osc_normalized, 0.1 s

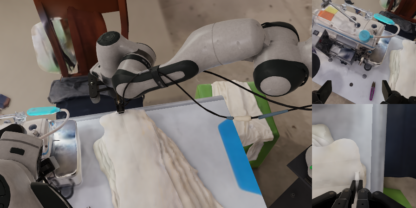R 592 91 74, -3 2 -100, 91 -42 -4, 9. L 350 451 390, 48 -3 -87, -2 -100 2, 89. Camera -19 363 1025, 47 -34 -81, -58 -81 0

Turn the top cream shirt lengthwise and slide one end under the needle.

[-0.010, 0.017, 0.049, -0.001, -0.004, 0.040, 1.00, 0.000, 0.000, 0.000, 0.000, 0.000, 0.000, -1.00]
